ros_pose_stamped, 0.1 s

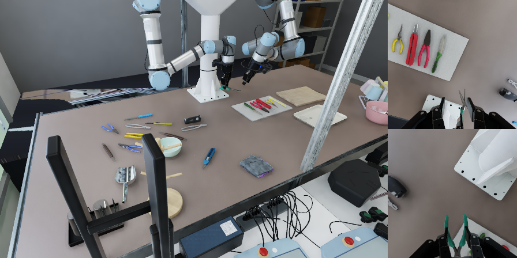R 278 -28 178, 0 0 -100, -56 83 0, 39. L 379 62 231, -30 -12 -95, 38 -92 0, 50. Camera 1445 -870 789, -74 38 -56, 45 89 0
right_pose: {position: {x: 0.2781, y: -0.0278, z: 0.1778}, orientation: {x: 0.291, y: -0.957, z: 0.002, w: 0.001}}
right_gripper: {position: 0.0387}
left_pose: {position: {x: 0.3790, y: 0.0616, z: 0.2311}, orientation: {x: 0.967, y: 0.192, z: -0.162, w: 0.031}}
left_gripper: {position: 0.0502}

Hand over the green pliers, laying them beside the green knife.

right_pose: {position: {x: 0.2781, y: -0.0278, z: 0.1777}, orientation: {x: 0.291, y: -0.957, z: 0.002, w: 0.001}}
right_gripper: {position: 0.0000}
left_pose: {position: {x: 0.3715, y: 0.0345, z: 0.3089}, orientation: {x: 0.942, y: 0.288, z: -0.164, w: 0.049}}
